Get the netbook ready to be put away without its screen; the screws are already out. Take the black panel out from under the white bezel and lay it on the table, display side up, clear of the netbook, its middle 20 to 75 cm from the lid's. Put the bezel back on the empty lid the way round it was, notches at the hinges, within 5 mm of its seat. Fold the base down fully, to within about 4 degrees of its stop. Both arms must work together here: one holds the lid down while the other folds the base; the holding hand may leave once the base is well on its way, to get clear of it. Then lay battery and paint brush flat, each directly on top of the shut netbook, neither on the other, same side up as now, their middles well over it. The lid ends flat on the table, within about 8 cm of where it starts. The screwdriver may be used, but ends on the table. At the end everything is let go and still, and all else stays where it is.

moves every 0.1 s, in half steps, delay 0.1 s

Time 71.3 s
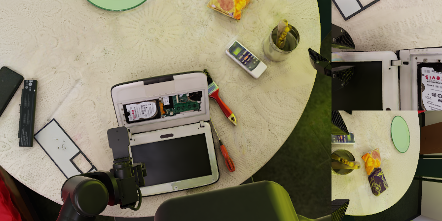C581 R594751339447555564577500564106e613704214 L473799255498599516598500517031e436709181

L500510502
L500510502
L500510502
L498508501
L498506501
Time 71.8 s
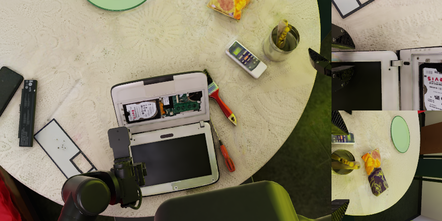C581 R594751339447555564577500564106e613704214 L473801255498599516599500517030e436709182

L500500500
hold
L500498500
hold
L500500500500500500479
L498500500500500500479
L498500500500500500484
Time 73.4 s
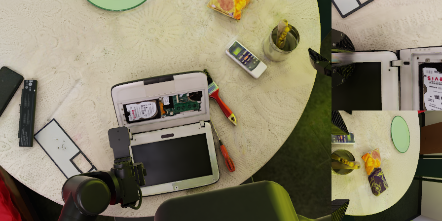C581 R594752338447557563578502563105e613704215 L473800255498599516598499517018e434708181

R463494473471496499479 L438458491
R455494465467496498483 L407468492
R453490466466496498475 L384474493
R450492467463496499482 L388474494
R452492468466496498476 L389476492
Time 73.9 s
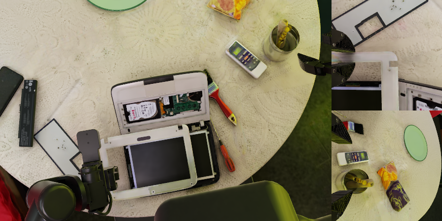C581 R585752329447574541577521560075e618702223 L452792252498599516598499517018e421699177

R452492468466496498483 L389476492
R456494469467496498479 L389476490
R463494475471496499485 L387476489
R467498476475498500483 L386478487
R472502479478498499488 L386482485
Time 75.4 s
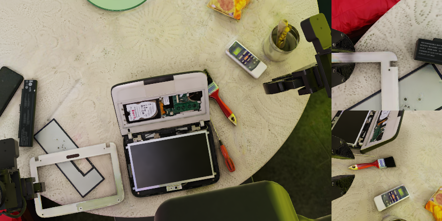C581 R561758304457590507584538540028e628693241 L405805241500600500598500519018e406687185

R451554404497510487500 L504506501500500498519
R445554402497512487500e491516434 L504504501500500498519
R445554402497512487500e483518434 L502502500500500500516
R446554399497510485500 L500502500500500500506
R443552402499512487500
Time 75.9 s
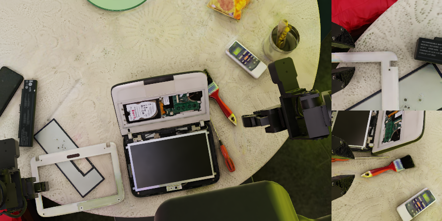C581 R551772283472595511593524529028e624697226 L405805241500600500598500519036e407688185

R439550403498514489500
R442552414497512489500
R442554426496510491500
R450552453497506495500
R457548467
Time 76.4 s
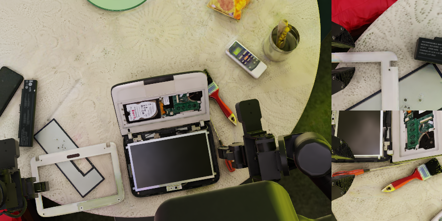C581 R538785266482598513597515520028e611704212 L405806241500600500598500519036e407688185

R462548489
R462548497
R461546499
R463544499
R477526501
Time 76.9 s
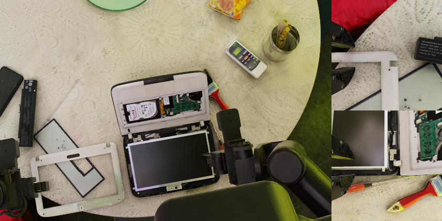C581 R529797264482598513597515520028e604708212 L405806241500600500598500519036e407688185

R492508500
hold
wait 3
L501472502
L503444503
L529438525502500500513
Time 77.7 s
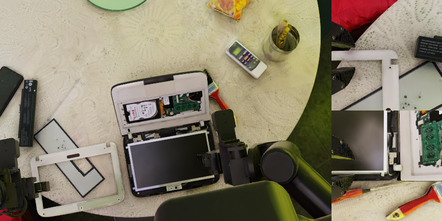C581 R528798264482598512597516520028e602709213 L407799242500600500598500519037e407688185

L562448544505502497513
L596462564508502492526
L598468571510502494520
L609474569510502494530
L613478562508502494522
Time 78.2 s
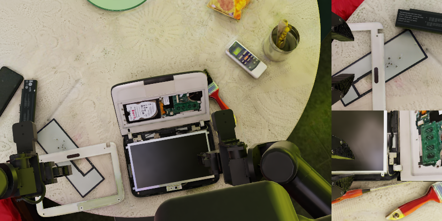C581 R528798264482598512597516520028e602709213 L426791255503600505598496518067e411693186

L621488544508502494523
L624494532509502496514e543540508
L629504510507502498508
L631510494506502499500
L630518482506502501500
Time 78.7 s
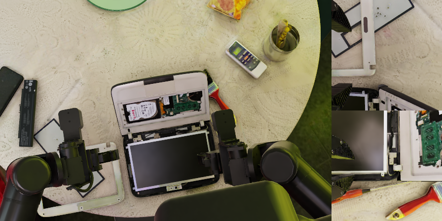C581 R528798264482598512597516520028e602709213 L459791262504599513598493517090e425704187

L630520474506502501500
L624522472506502501500
L616524472506502501500
L574536483
L534548494
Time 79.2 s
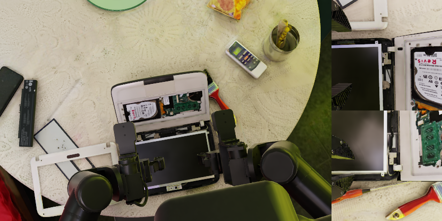C581 R528798264482598512597516520028e602709213 L484797257503598517599494516090e438710184

L502534500
L502512500
L502500500
hold
hold
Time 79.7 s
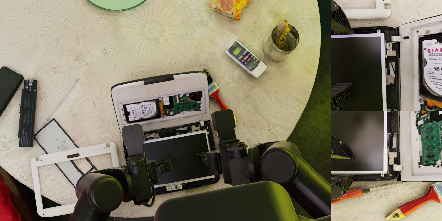C581 R528798264482598512597516520028e602709213 L484802257503599517599494516090e440712185

hold
R500506502 L500504500
R499512506 L500506500
R499510504 L500506500
R498506501 L500506500
R498506501 L500508500
R498506501 L500506500
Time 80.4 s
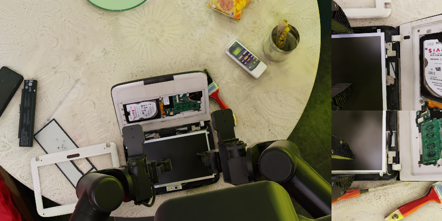C581 R528800265482598512597516520028e602709214 L484803257503599517599494516090e440712185

R498506501e507500512
R498508500e509500513
R502508500
R500508500
R500508502
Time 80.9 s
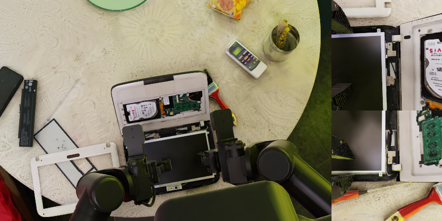C581 R528802266482598512597516520028e603710216 L484803257503599517599494516090e440712185

R500508500
R500500500
R500500500
hold
hold
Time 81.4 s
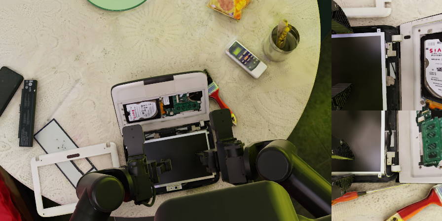C581 R527802266481597513597516520027e602710216 L484803257503599517599494516090e440712185

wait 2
L500504500
L501510502
L501510502
L500506500
L498504500
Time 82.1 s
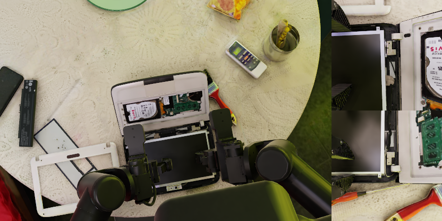C581 R527802266482597512597516520027e602710216 L485805258503598517599494516091e441712186

L498502500
L500504500
L500504500
L502502500
L504502501
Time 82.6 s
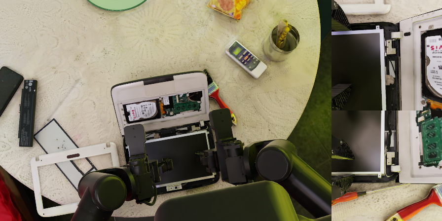C581 R527802266482597512597516520027e602710216 L485805258503599517599495516092e441712186

hold
L502500500
L502498499
hold
L500500500
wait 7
R496500499 L504500501
R492498498 L508498502
R488498497 L512498501
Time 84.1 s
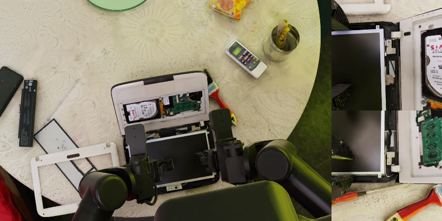C581 R527802266482598513597515520027e602710216 L485805258502599517599495516092e442712186

R484498496 L516498502
R485492494 L516492502
R487486495 L515486499
R487472493e514496503 L515472497
R486462490e516494500 L516464494
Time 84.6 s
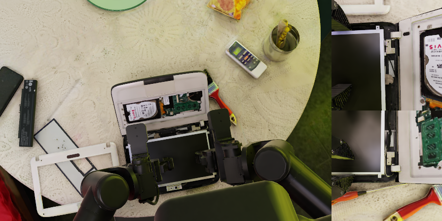C581 R527799266484598513597513519028e602710216 L485802258501599517599496516092e442712186

R485472492501498506500 L513474497
R483486492501498506500 L511490497
R483492492 L513496497
R483492494 L513496499
R483492494 L513496499
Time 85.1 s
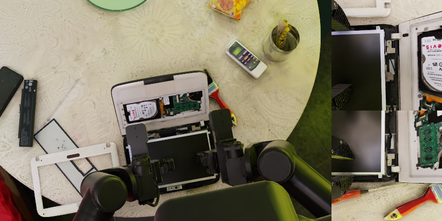C581 R527798265484598513597514520028e603709216 L486801258501599517599496516092e442712185

R483492494 L513496499
R483492494 L513496499
R483492494 L513496499
R481468502 L509472506
R480444507 L507448512
R474428523501500506500 L502432527
R470424532501500506500 L498430534505500497500
R464420549504498507500 L492426551509498498500
R461418559509496506500 L490422557509498498500
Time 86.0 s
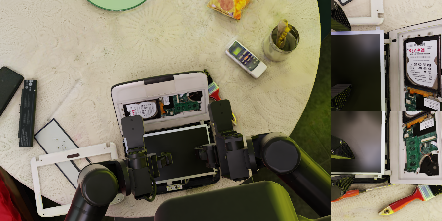C581 R525784271484598513597514520028e601711220 L483786263500598518598497517092e441712188

R458416564511496507500 L488420565509498498500
R458416564508498508500 L487422565509500498500
R455420565508498508500e490506574 L486424569511500498500
R455424569510496509500e497500588 L483428570511498498500
R454432571511494507500 L482436574511498497500e437474567
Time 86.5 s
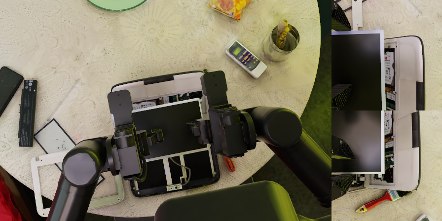C581 R518764289481596521596514523028e597712237 L476767281498597525598496520092e436711200

R450438572509494506500 L477442577511500498500
R446450578507494506500e498476619 L475452580508500500500
R445456581507492504500e484474609 L475462580507500498500e460468571
R443468583507492506500 L472474584506500499500e459462568
R441476584506494508500 L469482585506498499500
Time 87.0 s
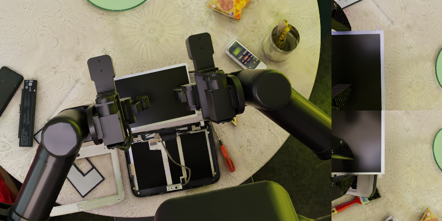C581 R509756308480595526596513526028e594708258 L468759299497595531598497521092e427705214

R441486583505494505500 L469490585506498499500
R441488583505494505500e462464579 L469494585506498499500
R441492584505494505500e467458578 L469496585507498498500e487466561
R444494585507494504500 L473500586505498497500e488464559
R442512577505492505500 L468516581506498499500
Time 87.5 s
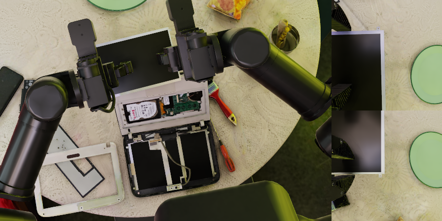C581 R498756331477593530595514530028e584702274 L457758320495593535597496525092e424699228

R446528571505492505500 L474532576506498499500
R459552550503496503500 L487558553
R467566533 L495572538
R477580511 L502584519
R481582502 L508586508
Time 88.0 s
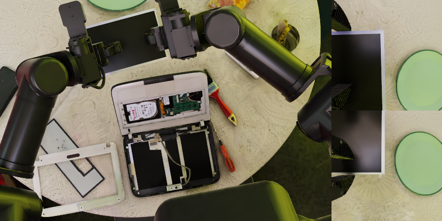C581 R491770344476592532594514532028e574698281 L451773333494592538597496526092e427696236

R485586494 L512590501
R485586492 L513590499
R485584492 L513588499
R485582494 L512586501
R485560494 L512564501
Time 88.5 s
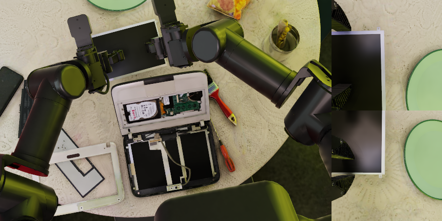C581 R491793344476592532594514532028e567698280 L450796334494592538597496526092e434698240

R485538494 L512544501
R484524498 L509528504
R484522498 L512524503
R484520496 L512524503
R484520496e476488507 L512524503
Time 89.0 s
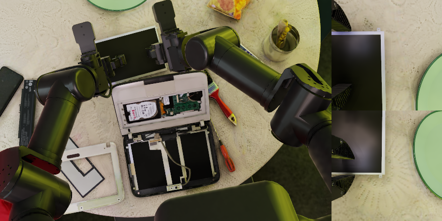C581 R491803344476592532594513532028e561697280 L451805333494593537597496526091e440698243

R492508498e492490508 L504514501
R501496504 L498502500
R507494506 L490498498
R511496505 L481500493
R508498502 L485502492
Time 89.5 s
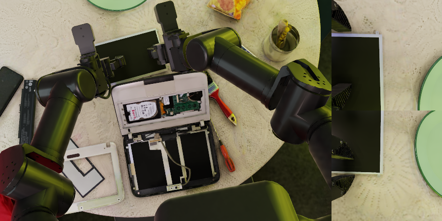C581 R493803345475591532593514533028e561696281 L449807333495592538597495525091e441698244

L495502495
R495500495
R495500495
R497502497
hold
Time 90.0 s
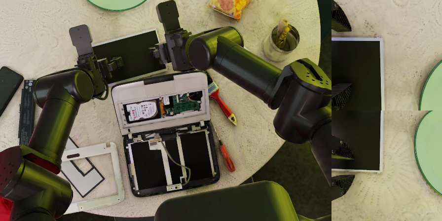C581 R493803345474591531593515533028e563697281 L448807333495592538597495525091e440698243

hold
hold
hold
R502470500 L496472499
R508442502 L494444499
R541438508 L471424501
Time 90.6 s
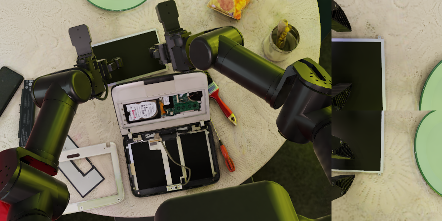C581 R494798345475592531593514533028e568697281 L447802332495593537597496526091e436697241

R574446508 L457418498
R605466507 L452432495500500500494
R610474506 L466448496500502500494
R614478505 L488468497495504497477
R616478505 L496478499491504496479
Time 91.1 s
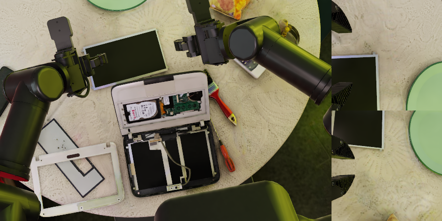C581 R517789346474591531593515533028e592695280 L440788330497594535597495524082e425694237

R614478505 L504486499489504493466
R615478503e580480474 L510490494489504493475
R605478476496500501495e583482462 L502494476491504496467
R596480453493502504495 L493496459491504496477
R569486418490504506491 L472502427488502499485
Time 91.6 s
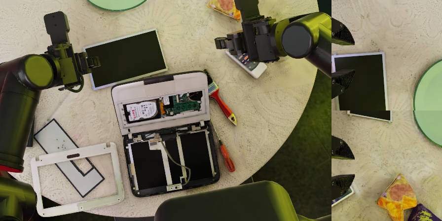C581 R543783342473592529593517533024e613689273 L440786325503596526597491521035e423691237

R549490399488504507493 L461506406487500501495
R532494384486502509490 L455510388489500502500
R535494387486502507493 L452512382489502502500
R530496386486502507491 L449512377489502502500
R528496385486504509494e552462445 L449512379489502502500
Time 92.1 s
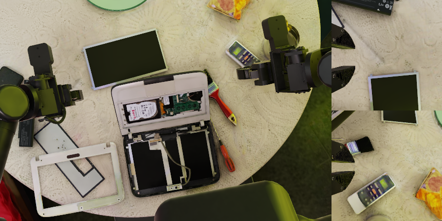C581 R552781316467592520592528527012e630681260 L429787298503599516598494520031e412690220

R520498381487502509494e548462448 L449512379489502502500
R514500380487502509500 L451512379491502502500e465476415
R505504378489500512500 L451510379491500502500e468470418
R500506379490498514500 L451512377489500502500
R493510377490496516500 L449512379489502502500
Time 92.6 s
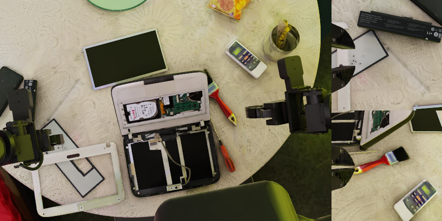C581 R554781288456589512589540523003e640672250 L417790267502600508598497520031e402683200

R489512374490494516500 L447512378489502503500
R485514375492496515500 L451514385489502503500
R482514376490496514500 L458518393489502502500
R484510393491496512500 L473538432494500501500
R489508419494498509500 L488554466
